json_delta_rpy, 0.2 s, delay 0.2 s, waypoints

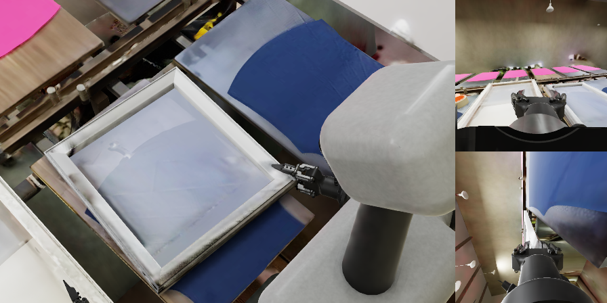R 343 -257 20, 94 30 -19, -18 -7 -98, 36. L 416 339 235, 93 -24 -27, -24 -97 0, 89. Camera -41 323 1266, 35 -37 -86, -72 -69 0

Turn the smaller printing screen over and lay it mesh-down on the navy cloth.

{"right": {"position": {"x": -8.6, "y": 2.9, "z": -4.0}, "rotation": {"roll": 0.3, "pitch": 1.0, "yaw": 0.3}, "grip": 0.22}}
